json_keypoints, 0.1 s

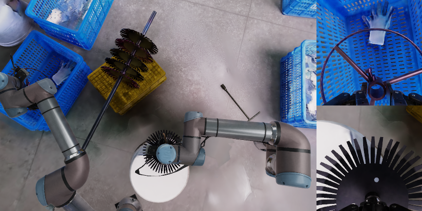R 227 132 251, 0 0 -100, 80 -60 0, 1. L 851 647 284, 20 11 -97, -89 -40 -23, 35. Camera 278 141 1463, 15 -7 -99, -44 -90 0
{"right": {"points": [227.9, 132.5, 370.9, 218.8, 138.8, 250.9, 235.9, 125.9, 250.9]}, "left": {"points": [826.5, 633.8, 401.1, 826.7, 635.6, 278.0, 875.3, 657.5, 290.6]}}

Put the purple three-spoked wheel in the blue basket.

{"right": {"points": [225.0, 135.5, 357.6, 210.7, 145.6, 237.6, 237.9, 125.1, 237.5]}, "left": {"points": [845.5, 636.9, 294.6, 841.8, 650.2, 175.0, 860.0, 658.3, 177.0]}}
